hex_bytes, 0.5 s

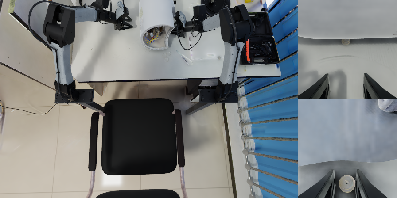R 131 867 627, -89 42 16, 18 3 98, 31. L -111 832 642, 86 50 8, 9 1 -100, 44. Camera 879, 0 98 22, 100 0 0

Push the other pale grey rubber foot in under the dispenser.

7627E463781380C7FEAD98008008008008008008B4
